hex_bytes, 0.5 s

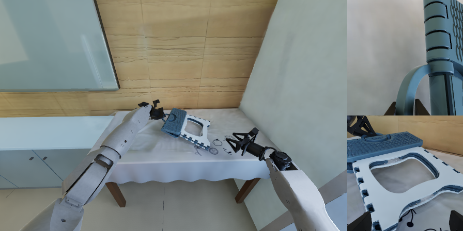R 323 456 470, -62 8 78, 78 0 62, 65. L -74 492 737, 50 65 58, 86 -44 -24, 15. Base. Camera 606, 0 55 83, 100 0 0

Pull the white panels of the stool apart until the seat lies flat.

8377EF8FA9F47D37C944BB1EC0D49B6D9863664FFF800800800
